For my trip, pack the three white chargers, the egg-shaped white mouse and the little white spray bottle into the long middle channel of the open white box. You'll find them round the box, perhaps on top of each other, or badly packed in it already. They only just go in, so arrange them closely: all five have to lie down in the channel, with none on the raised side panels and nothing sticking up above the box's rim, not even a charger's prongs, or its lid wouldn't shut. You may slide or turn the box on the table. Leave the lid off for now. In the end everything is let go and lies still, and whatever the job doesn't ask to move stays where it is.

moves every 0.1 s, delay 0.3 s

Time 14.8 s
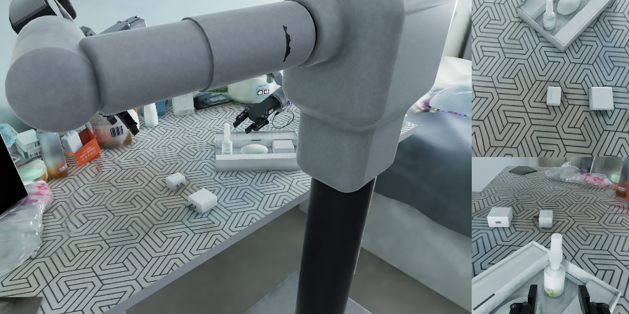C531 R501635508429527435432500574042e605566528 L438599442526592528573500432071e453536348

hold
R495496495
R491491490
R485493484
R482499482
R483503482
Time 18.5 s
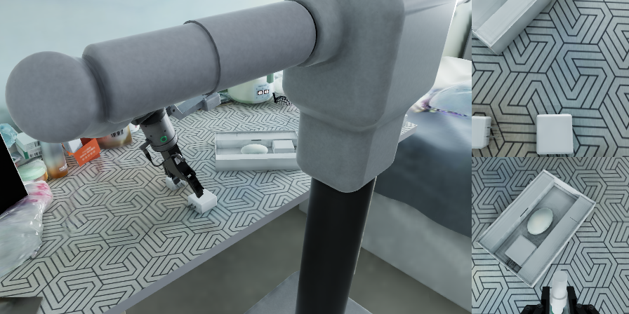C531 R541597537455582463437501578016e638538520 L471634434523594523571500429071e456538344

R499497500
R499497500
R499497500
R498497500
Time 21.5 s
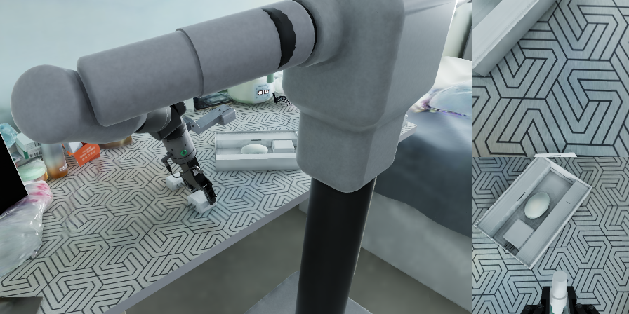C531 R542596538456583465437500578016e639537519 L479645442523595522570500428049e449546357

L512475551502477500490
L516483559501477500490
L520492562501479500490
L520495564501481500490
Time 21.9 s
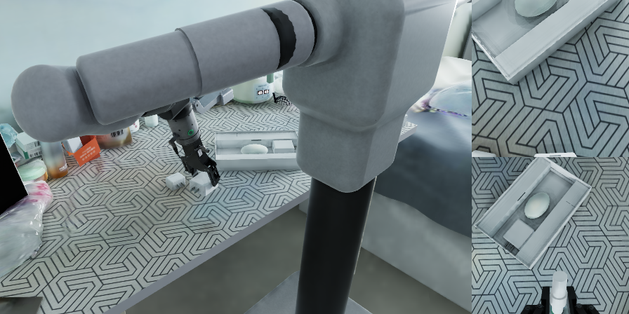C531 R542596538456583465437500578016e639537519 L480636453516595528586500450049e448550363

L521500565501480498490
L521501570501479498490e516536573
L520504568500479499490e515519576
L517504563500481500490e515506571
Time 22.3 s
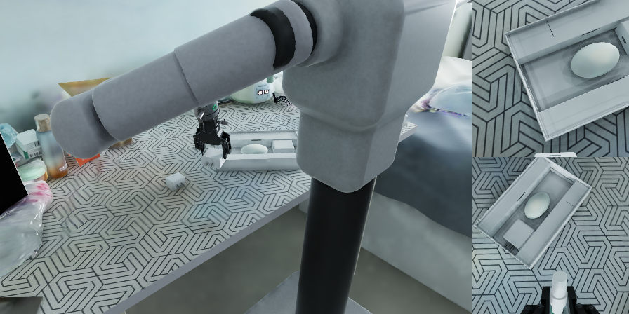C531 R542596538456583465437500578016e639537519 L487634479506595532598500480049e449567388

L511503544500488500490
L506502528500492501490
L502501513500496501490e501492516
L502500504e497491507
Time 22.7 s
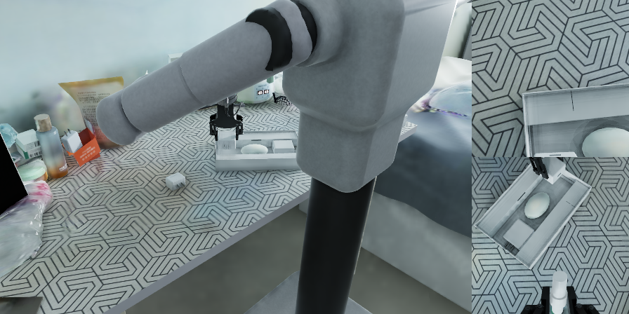C531 R542596538456583465437500578016e639537519 L493635499500595532600499501049e453572407

L497499501
L498500500
hold
hold
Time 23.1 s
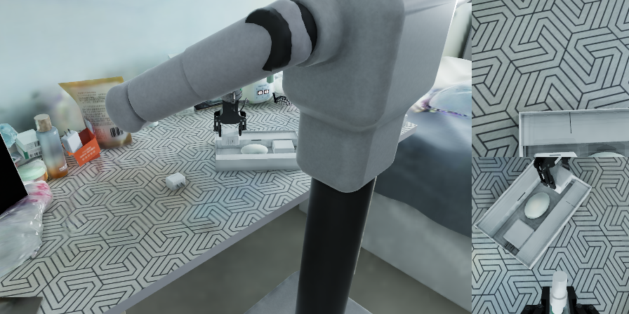C531 R542596538456583465437500578016e639537519 L494636502498595532600500504049e455571413

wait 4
L500503499
L500506498
L500506498
L501507498e496491502
L500507499e495489503
L497505500
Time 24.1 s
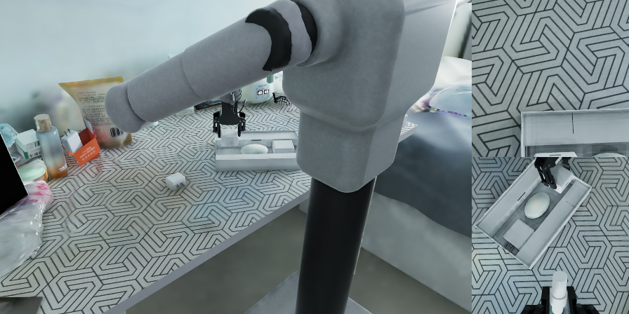C531 R542596538456583465437500578016e639537519 L493637502498595533600500505049e454571413

L498505500
L500507500
L501507500
L501507499
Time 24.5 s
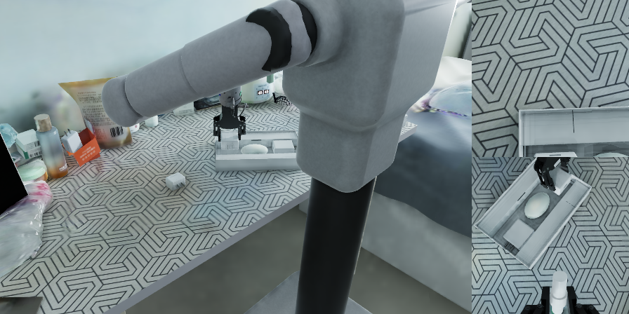C531 R542596538456583465437500578016e639537519 L493640502498595533600500505049e454569413

L502507500
L502507500e500498502
L502507500e500498502
L501506501
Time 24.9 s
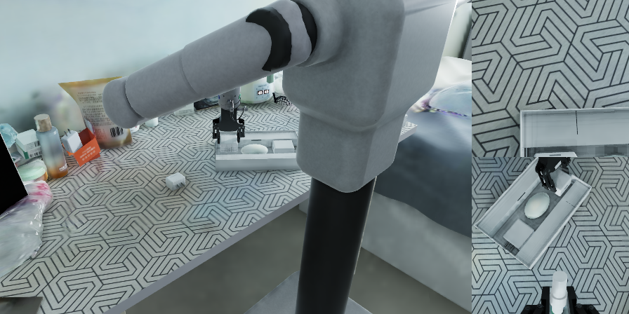C531 R542596538456583465437500578016e639537519 L493642502498595533600501505049e454570413

L501505501
L502506500
L502508500
L502505499500500499514
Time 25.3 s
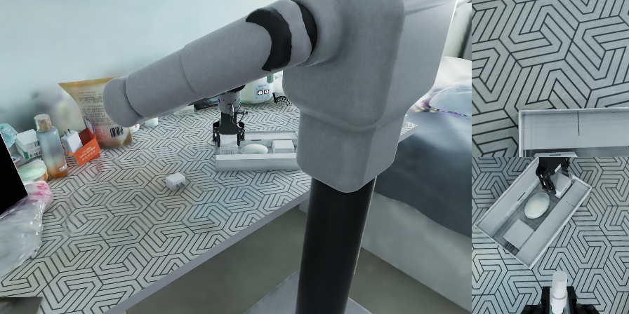C531 R542596538456583465437500578016e639537519 L493645502498595533600500505049e454570413

L502502499500500499507
hold
hold
hold
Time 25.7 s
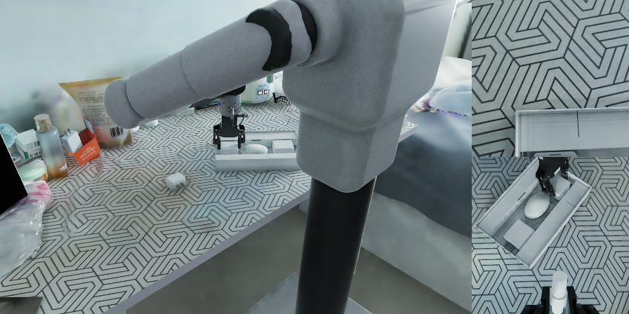C531 R542596538456583465437500578016e639537519 L493646502499595533600499505057e454570413

hold
L500489500
L500478500
L502475502498514501500
L503479501495527501500
L500485500494531502500
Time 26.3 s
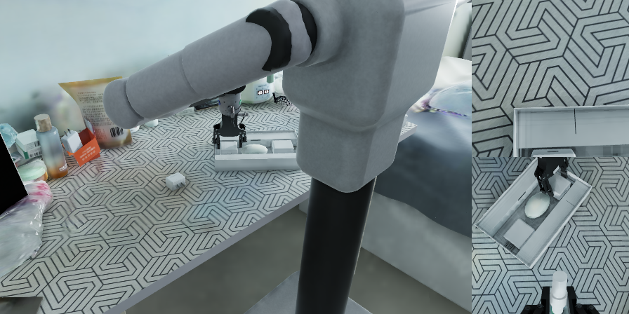C531 R542596538456583465437500578016e639537519 L494642501499595532600499505056e453568414

L501489500494532503500e494462519
L504493499493533504500e496446528
L501492499494536506500e501432535
L501493497493538507500e510429537
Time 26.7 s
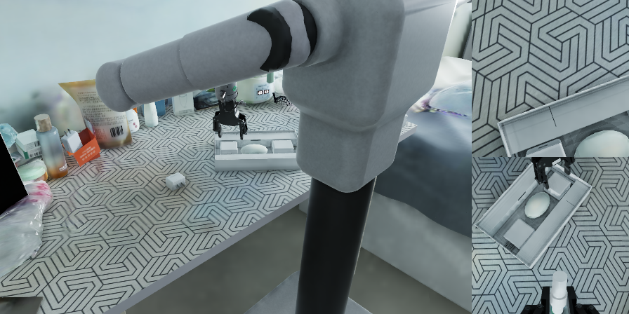C531 R542596538456583465437500578016e639537519 L496637501511597523593498464056e451558418

L500494496493540509500e518433538
L498496496494540510500e523445534
L498497497496536510500
L501498498498533509500
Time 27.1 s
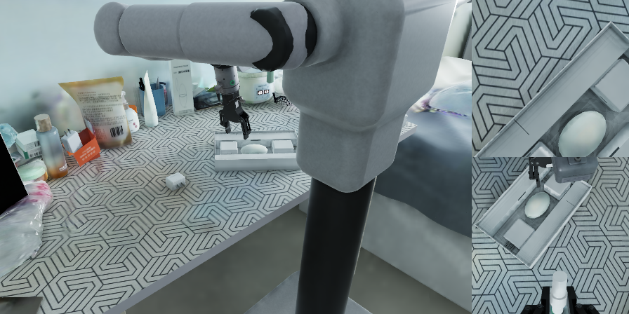C531 R542596538456583465437500578016e639537519 L500635500512599507559499419056e455537430

L504499498498532508500
L503499499499524506500
L501499500500517505500e505500505
L500499499500509503500e499505501
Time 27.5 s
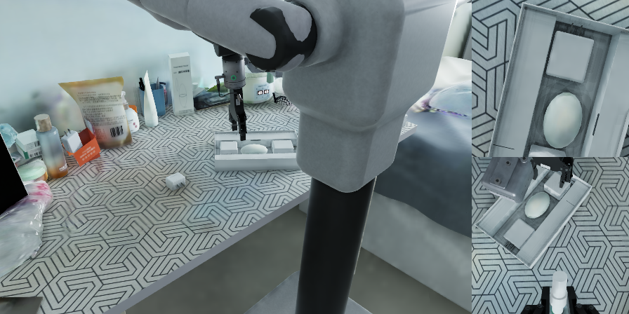C531 R542596538456583465437500578016e639537519 L501634499504600501520500402056e461525438

L505501498
hold
hold
hold
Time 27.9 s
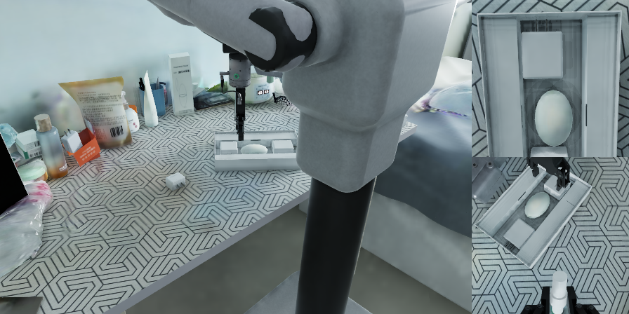C531 R542596538456583465437500578016e639537519 L501634499500600501505501400056e464524440

hold
L508501500
L516503501
L524512501
L527520501499499500500e508527511
L520521500e504530507
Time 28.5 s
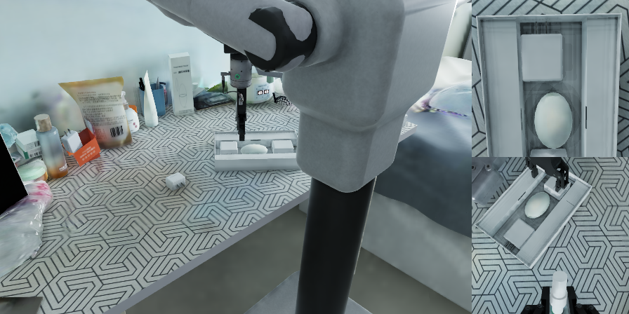C531 R542596538456583465437500578016e639537519 L505635499500600501505501400056e465527442

L513520499
L504512499
L502504499
L500500501
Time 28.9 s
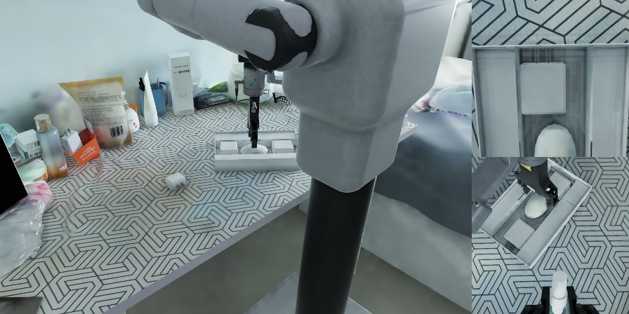C531 R542596538456583465437500578016e639537519 L511642499500600500506500400056e467533445

hold
L500503501
L500506500
L500506500
L500506500e496512497
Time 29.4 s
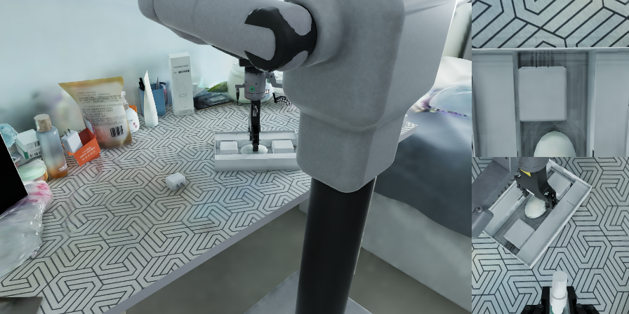C531 R542596538456583465437500578016e639537519 L511643499500600500506500400056e467536445

L501507500e496515496
L502506498
L500506499
L499506501
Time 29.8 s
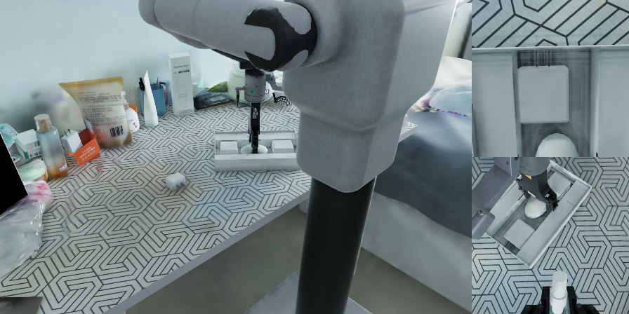C531 R542596538456583465437500578016e639537519 L511646499500600500505500400056e467538445

L499506500
L500506500e497512496
L500507500e497514496
L502505499
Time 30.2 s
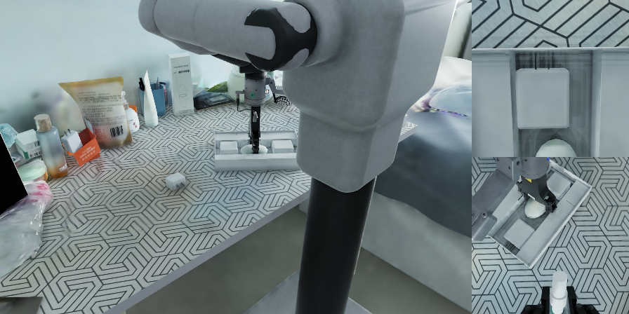C531 R542596538456583465437500578016e639537519 L511648499500600500506500400056e467541444

hold
hold
hold
hold
